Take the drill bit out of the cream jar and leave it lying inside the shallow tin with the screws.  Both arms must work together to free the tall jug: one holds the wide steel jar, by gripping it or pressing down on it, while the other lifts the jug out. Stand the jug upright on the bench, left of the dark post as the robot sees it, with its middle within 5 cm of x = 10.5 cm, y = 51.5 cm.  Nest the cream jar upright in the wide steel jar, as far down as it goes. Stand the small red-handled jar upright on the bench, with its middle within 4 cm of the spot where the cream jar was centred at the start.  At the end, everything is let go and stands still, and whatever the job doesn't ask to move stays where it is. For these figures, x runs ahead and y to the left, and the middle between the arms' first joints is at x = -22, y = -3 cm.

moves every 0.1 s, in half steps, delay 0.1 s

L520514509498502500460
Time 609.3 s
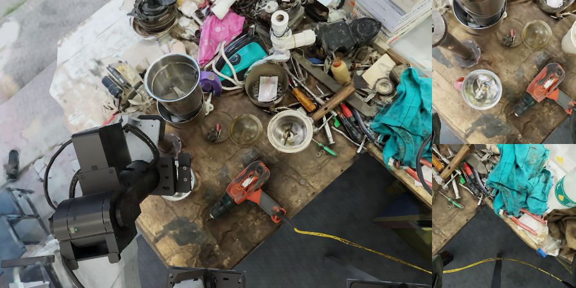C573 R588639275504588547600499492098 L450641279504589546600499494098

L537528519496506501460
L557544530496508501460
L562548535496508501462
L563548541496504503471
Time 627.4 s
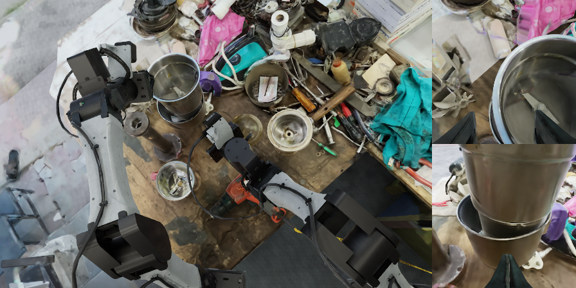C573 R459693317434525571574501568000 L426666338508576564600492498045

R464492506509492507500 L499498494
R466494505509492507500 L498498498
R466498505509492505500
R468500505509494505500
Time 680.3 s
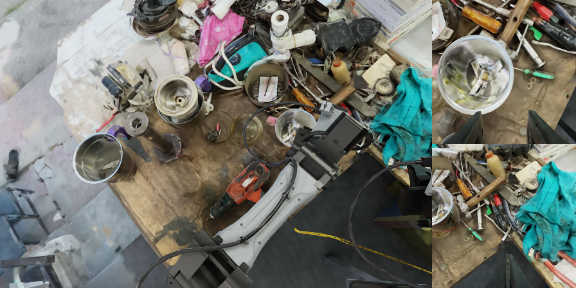C573 R570663278495563577600500506000 L529686299511587549592510462035

L486464486
L491468493
L498464498
L500462500505500495500
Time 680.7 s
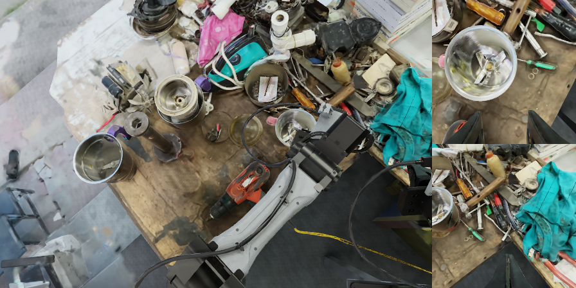C573 R570663278495563577600500506000 L527685297508588546592511462035

L500462502505500493500
L500468502505500495500
L502478502
L500494502
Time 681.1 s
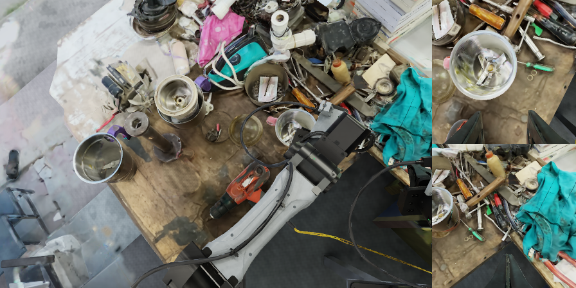C573 R570663278495563577600500506000 L527680297510587548592510462035

L500504500
L500506498
L500506500
L500506500
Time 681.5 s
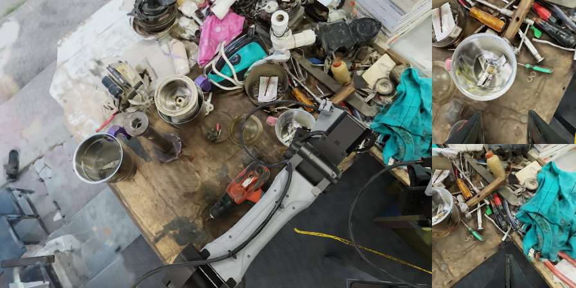C573 R570663278495563577600500506000 L527679297510587548592510462035

L500506500
L500506500
L500506500
L500506500
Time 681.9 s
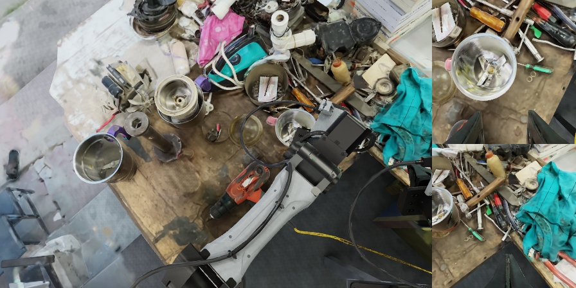C573 R570663278495563577600500506000 L527679297510587548592510462035

L500506500
L500506500
L500506500
L500506500
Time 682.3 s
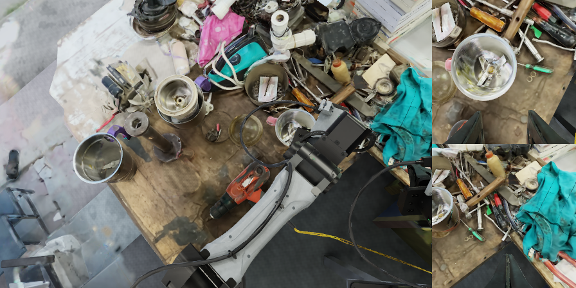C573 R570663278495563577600500506000 L527679297510587548592510463035

L500504500
L500504500
L500504500
L500504500
L500504500
L500504500
L500504500
L500504500
L500504500
L500504500
L500504500
L500504500
done
